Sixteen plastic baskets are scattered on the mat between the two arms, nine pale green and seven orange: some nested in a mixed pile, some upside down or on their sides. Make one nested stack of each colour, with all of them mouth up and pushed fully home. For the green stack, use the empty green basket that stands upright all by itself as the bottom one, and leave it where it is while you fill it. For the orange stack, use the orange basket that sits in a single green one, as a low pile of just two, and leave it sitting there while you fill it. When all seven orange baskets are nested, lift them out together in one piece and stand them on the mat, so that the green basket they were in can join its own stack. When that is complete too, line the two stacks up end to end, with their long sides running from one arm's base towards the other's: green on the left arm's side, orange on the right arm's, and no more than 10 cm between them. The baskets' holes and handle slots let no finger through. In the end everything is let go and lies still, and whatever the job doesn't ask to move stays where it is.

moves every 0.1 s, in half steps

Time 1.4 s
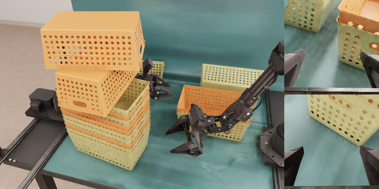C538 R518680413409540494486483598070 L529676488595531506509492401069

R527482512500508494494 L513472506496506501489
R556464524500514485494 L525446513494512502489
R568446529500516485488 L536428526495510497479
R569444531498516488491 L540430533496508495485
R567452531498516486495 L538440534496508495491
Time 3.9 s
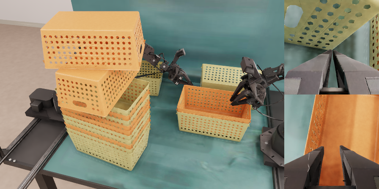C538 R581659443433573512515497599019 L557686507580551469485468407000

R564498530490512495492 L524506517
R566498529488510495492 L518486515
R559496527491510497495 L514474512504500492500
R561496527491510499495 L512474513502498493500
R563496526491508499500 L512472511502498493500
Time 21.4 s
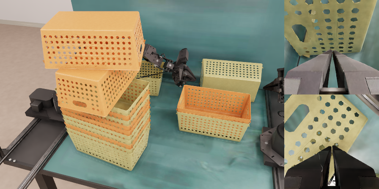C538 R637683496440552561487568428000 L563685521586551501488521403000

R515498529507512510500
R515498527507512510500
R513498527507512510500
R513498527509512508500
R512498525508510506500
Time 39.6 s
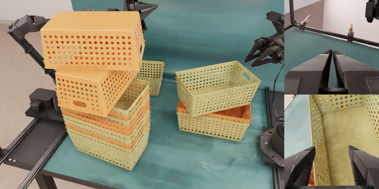C538 R593623454415549479484514598040 L512578486590466471528594480000

R468500472517490495500 L497432497491492497500
R470502472515490495500 L494436496491490499500
R467502470517492493500 L489430493491490499500
R461502464520488491500 L484418488491488497500
R471502474515492493500 L490436488493492498500
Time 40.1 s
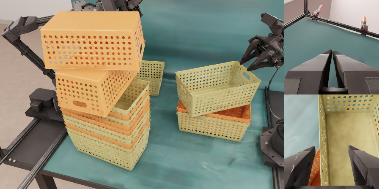C538 R586622446420557481476499597040 L508563485591463481532591475000

R474504479513494494500 L489440485491492499500
R477504480513494494500 L485436486492490501500
R473504475513492494500 L477424480489488499500
R479504481510494497500 L484442484494492500500
R487504494 L481450479494494502500
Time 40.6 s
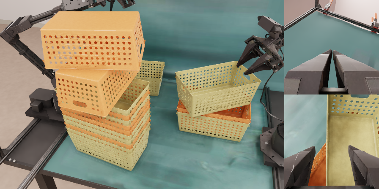C538 R582622441423562484471489595040 L502550482591461489535589471000

R494506502 L476448476495492504500
R495506504 L466440465495492504500
R496506506 L478454471497494503500
R495506504 L478466469499496509500
R497504503 L469470464501496510500
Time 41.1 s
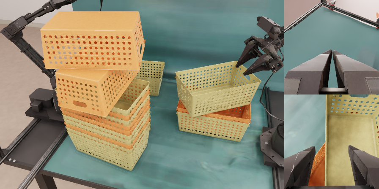C538 R582623441423562484472490595040 L493540477593463496534589470000

L461466450501500510500
L455470445504500511500
L453476446506500513500
L465482455507500510500
L460484454507500510500
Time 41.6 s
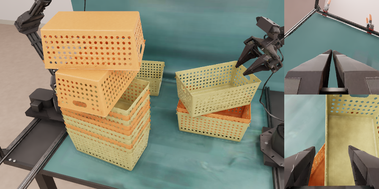C538 R581623441423562484472490595040 L481534467595470493526591469000

L458488453510500512500
L468492453509502510500
L466496452509502510500
L461498450512500511500
L467498450511502509500
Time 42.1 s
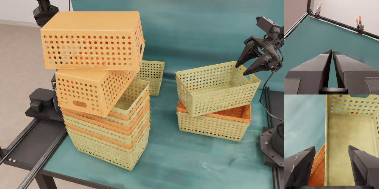C538 R581623441423562484472490595040 L470533460597478488517594471000

L460502448513502508500
L452504448513498508500
L453502444513502506500
L446508444513502506500
L438514451513500506500
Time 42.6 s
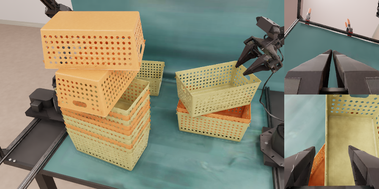C538 R581623441423562484472490595040 L461535454598487485509596475000

L424518440513502506500
L421524443513502506500
L423532449512500505500
L422536453512500505500
L440526463511500501500
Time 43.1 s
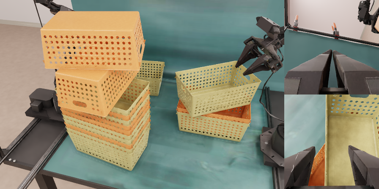C538 R581623441423562483472490595040 L447542446598496480500598480000

L437534461512500498500
L433542462512498498500
L424550459512500498500
L438536465510500497500
L442542468508500498500
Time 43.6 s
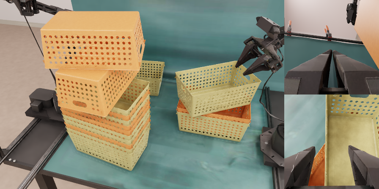C538 R581623441423562483472490595040 L437551442598501478496599485000

L440552469510500499500
L433562467513502500500
L444546470510502497500
L455554472510500497500
L465562476510500499500
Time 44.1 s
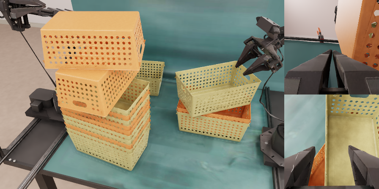C538 R581623441423562483472490595040 L429563437597506477492599490000

L465566476512500498500
L469558476510500499500
L477548480510500497500
L484538484508500498500
L489530487505500496500
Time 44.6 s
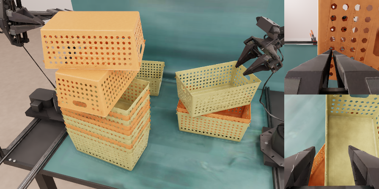C538 R581623441423562483472490595040 L426574435596510476489599496000

L492524488505500496500
L494518487
L494516489503498495500
L495514491
L495514491
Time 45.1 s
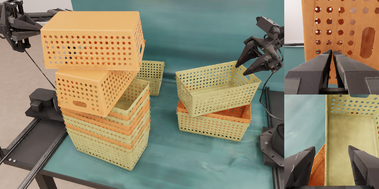C538 R581623441423562483472490595040 L426579434596511475488599498000

L495512491503498495500
L493506492503498495500
L493500492503498495500
L493498492500498494500
L494496494500496494500
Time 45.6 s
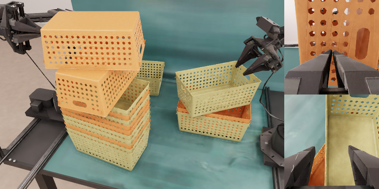C538 R581623441423562483472490595040 L427580433596512475487599499000

L494496494500496494500
L494498494500498494500
L494498496
hold
hold
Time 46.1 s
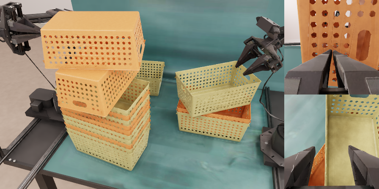C538 R581623441423562483472490595040 L426580433597510476490599499000

hold
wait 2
R500530500
R500560500
R501558502
R501560502499500498493
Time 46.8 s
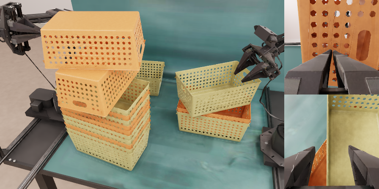C538 R581631441423562483472491596039 L426580433597509476490599499000

R500564500500498500493
R500550500
R498540501498500501495
R499534503498500501495
R499524503
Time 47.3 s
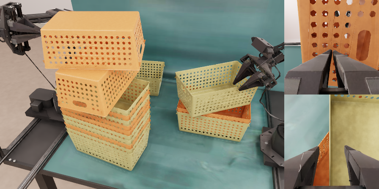C538 R581641441423562483472491595030 L426580433597509476490599499000

R498512501
R501504502
hold
hold
hold
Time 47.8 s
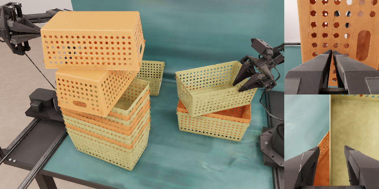C538 R581641441423562483471491595030 L426580432597509476490599499000

R500502500500500500470
R500502500500500500470
R500502500500500500484
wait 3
R498484501
R500470500
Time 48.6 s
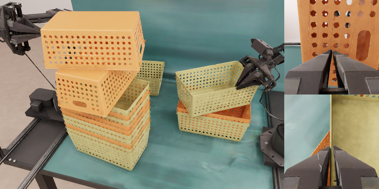C538 R581641441423562482471492595002 L426580432597509476490599499000

R500452500
R499438503
R499454503
R499470503506500500499
R501484502
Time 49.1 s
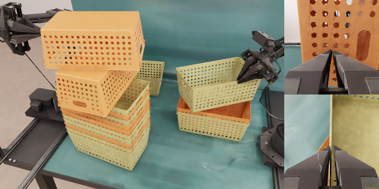C538 R581635441424562482471493596002 L426580432597509476490599499000

R499486503
R498486501
R498488501
R498490501
R500494500
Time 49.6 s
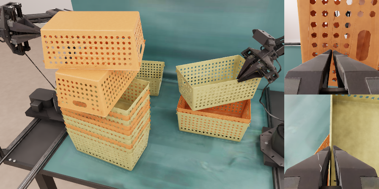C538 R581633442424562483472492596002 L426580432597509476490599499000

hold
hold
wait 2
R479490519503502501499
R458482539503506503499
R458484534
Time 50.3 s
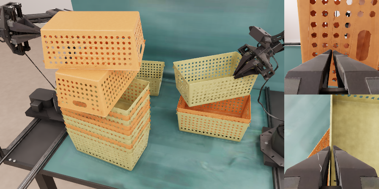C538 R578631445423562485473490596002 L426580432597509476490599499000

R453484538503504503499
R446482547503508503499
R437482554505508503499
R455486537504504501499
R455488537504506501499
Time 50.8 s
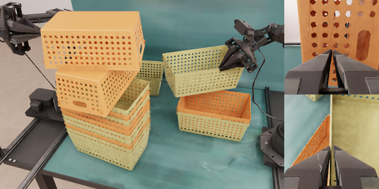C538 R567629454422562489477488597002 L426580432597509476490599499000

R448486542503508501499
R436486550504508501499
R454490534504506501499
R454490534504506501499
R446488542503508501499
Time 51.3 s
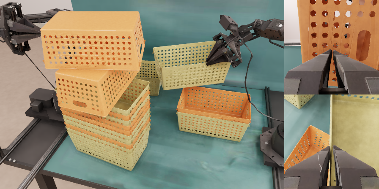C538 R555627463422562494482488598002 L426580432597509476490599499000

R436486548503508501499
R454490534503506501499
R452488534504506501499
R446488540504508501499
R436486548505510503499
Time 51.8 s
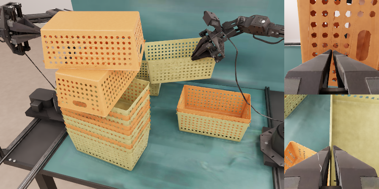C538 R543626471422562498488488599002 L426580432597509476490599499000

R453488532505506503499
R454488534505506503499
R446486540504508501499
R435486546504510501499
R453486532505506503499
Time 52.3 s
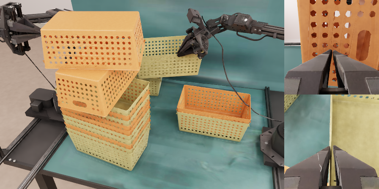C538 R531627480422563502493488599002 L426580432597509476490599499000

R453486532505506503499
R446484540505508503499
R435484546505510503499
R455484529507506502499
R453484532507506502499
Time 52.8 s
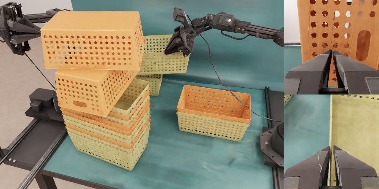C538 R519628488423563506498489599002 L426580432597509476490599499000

R447484538505508503499
R437484545506510504499
R455480531508508504499
R456482533508508504499
R449482537508508504499
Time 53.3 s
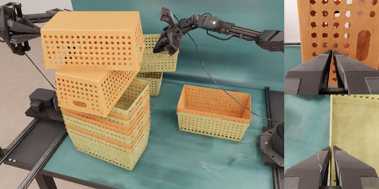C538 R507630496424564510505489599002 L426580432597509476490599499000

R440486549506510504499
R460482532508506504499
R464488532508506504499
R459490542508508506499
R454500553508510504499
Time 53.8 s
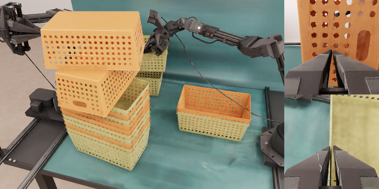C538 R496636506425564515511489599002 L426580432597509476490599499000

R469490535508508504499
R479498532508504506499
R482504537509504508499
R486504534508504506499
R497502524508504506499
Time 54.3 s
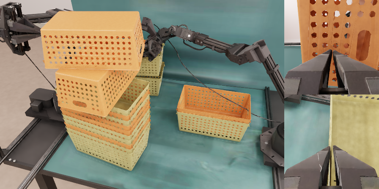C538 R491645512425564517514490598002 L426580432597509476490599499000

R504506513510502505499
R507516510508502506499
R508520506508502504499
R508524506508502504499
R508528506508500504499
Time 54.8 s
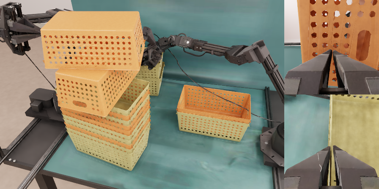C538 R490656513425563519514488598002 L426580432597509476490599499000

R506532506506500504499
R508532506506502504499
R508528506505502503499
R507504508505502503499
R506494506505502503499
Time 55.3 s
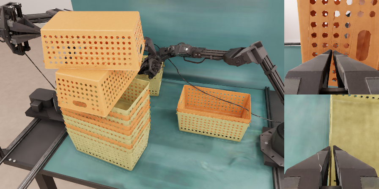C538 R490667513425563518514488598002 L426580432597509476490599499000

R506494506506502504499
R506498504507500502499
R508496506505502503499
R508494506
R508498506
